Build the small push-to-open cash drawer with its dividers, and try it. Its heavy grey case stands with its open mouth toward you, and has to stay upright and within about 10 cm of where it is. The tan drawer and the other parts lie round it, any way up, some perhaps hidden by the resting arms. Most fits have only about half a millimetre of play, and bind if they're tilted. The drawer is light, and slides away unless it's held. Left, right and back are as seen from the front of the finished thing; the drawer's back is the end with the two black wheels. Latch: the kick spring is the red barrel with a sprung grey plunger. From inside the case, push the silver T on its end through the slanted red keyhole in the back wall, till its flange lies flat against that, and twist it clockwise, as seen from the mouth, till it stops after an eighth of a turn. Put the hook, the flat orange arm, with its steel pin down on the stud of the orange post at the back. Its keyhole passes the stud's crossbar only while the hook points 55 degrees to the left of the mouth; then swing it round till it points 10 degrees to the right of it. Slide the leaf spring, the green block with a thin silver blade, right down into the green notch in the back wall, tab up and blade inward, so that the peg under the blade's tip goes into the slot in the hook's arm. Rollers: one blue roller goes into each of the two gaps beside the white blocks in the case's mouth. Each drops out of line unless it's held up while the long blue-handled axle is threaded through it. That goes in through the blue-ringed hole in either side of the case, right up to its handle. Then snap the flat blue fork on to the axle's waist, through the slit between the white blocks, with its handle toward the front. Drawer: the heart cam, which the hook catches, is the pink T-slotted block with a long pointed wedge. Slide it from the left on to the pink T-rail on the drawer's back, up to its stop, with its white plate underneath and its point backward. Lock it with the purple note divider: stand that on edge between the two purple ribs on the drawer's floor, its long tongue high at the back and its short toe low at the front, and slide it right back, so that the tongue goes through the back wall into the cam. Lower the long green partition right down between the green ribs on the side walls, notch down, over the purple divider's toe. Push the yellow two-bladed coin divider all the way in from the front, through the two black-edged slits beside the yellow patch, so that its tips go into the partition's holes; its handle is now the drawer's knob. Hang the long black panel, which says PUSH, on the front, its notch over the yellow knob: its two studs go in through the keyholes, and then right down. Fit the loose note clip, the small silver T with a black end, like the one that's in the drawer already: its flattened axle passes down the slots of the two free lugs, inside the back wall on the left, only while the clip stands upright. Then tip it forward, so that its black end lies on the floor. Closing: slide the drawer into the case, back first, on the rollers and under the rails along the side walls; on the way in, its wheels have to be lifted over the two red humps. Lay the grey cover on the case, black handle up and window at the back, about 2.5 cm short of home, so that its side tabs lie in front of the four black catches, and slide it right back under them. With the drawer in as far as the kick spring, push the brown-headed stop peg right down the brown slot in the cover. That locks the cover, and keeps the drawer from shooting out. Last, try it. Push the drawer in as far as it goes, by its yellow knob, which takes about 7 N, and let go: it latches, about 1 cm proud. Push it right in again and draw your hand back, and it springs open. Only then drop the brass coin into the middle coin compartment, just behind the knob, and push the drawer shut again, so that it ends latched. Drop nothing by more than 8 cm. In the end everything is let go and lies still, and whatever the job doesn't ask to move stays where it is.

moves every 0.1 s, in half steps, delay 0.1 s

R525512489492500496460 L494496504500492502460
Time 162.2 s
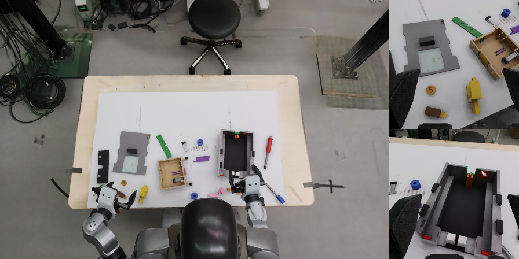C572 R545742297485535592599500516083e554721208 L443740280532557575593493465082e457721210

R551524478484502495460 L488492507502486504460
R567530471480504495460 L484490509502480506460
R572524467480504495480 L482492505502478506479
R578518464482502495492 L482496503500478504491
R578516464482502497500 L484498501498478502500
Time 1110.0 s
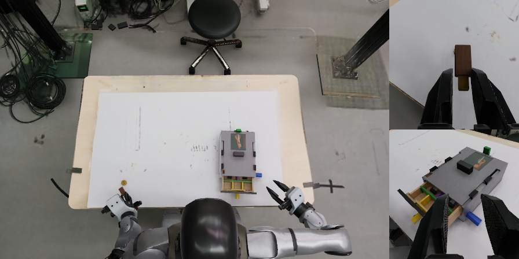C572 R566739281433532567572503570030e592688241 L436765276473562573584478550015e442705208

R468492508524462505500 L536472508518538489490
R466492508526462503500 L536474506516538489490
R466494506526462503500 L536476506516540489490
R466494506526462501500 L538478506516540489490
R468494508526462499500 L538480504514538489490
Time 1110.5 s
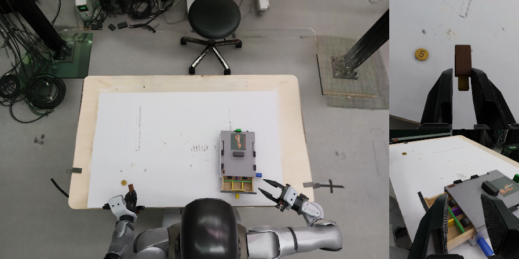C572 R559739280416521550550493586030e591695243 L445760278500555584592466522015e440700208

R468492508528462497500e490532506 L542480502514538489490
R468492508528462497500e488532507 L542480502514538489490
R466492508530462495500 L544480502514538489490
R464494508530462495500 L546480502516540489490
R464494508530462493500 L550482502514540489490
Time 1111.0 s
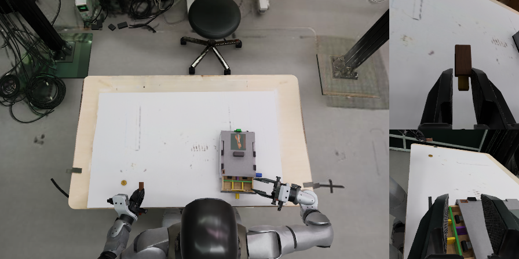C572 R552738280405515526522476595030e589702246 L455755279530543585590457490015e438699210

R462494506530462493500 L550484500514540489490
R464494504532464490500 L554486499514540489490
R462496504532464490500 L554488497512538489490
R462496504531466488500 L556488497512538491490
R460494506531466488500e489508521 L558490497512540489490
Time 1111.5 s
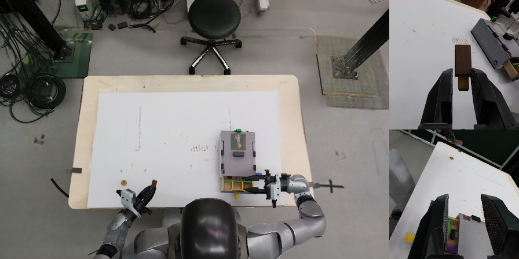C572 R544738280402519502493456590030e586704252 L468750281559529576578453458015e437703214

R462494504533466488500e491506516 L560490497512540489490
R458492510535468488500 L560492495512540489490
R458492510535468486500 L562492495512540489490
R456492510535470486500 L564492497512540489490
R456492510535472486500 L566494495510540490490
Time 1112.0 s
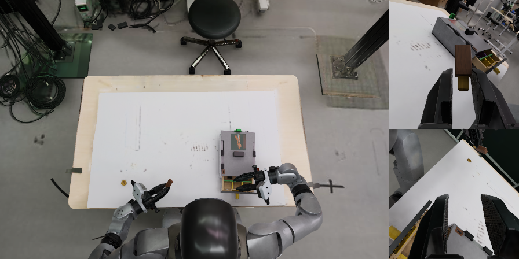C572 R537739279407533483466441573030e585704256 L482746281581515556556454431015e437709221

R454490510537472484500 L568494495510540490490
R455488512539472484500 L568494497512540489490
R453486514541474484500 L570494497512540489490
R455486516541478486500 L572496497510538492490
R457484516537480488500e492506510 L568498497508534494490
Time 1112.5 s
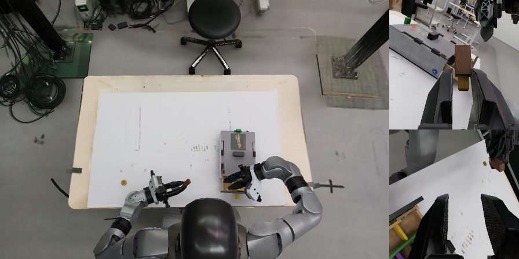C572 R529740279418551474443433548030e584703259 L498743281596503529528459413015e441717230

R463484516532484490500 L556500497506526494490
R469482516526490495500 L544502496504520494490
R477484515522492495500 L536502498504516496490
R477482513518492499500 L532500500504514496490
R477482513516494499500 L528498501504512498490
